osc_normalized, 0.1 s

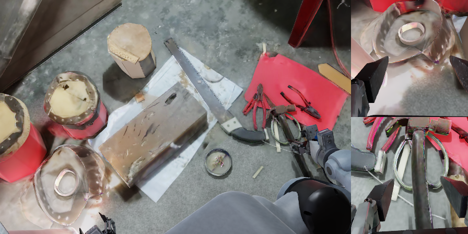R 151 -551 98, 54 -15 -83, -28 -96 0, 61. L 309 212 197, 79 7 -60, 9 -100 0, 74. Camera 88 35 1452, 27 -19 -95, -57 -82 0

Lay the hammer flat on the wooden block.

[-0.001, -0.004, -0.012, 0.012, 0.034, 0.001, -0.21, 0.000, 0.000, 0.000, 0.000, 0.000, 0.000, -0.48]
